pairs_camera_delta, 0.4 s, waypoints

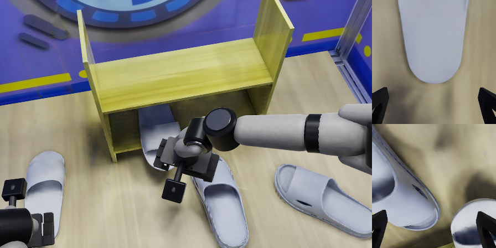R 1 113 912, 0 52 85, -96 -25 15, 89. L -349 244 869, -4 27 96, 99 -12 7, 89. Camera 941, 0 -55 -84

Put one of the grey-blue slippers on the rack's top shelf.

R: position x=+28 y=+11 z=-15 rotation rx=-13.2 ry=-11.2 rz=-22.3 grip=+1 | L: position x=+0 y=+0 z=+0 grip=+1
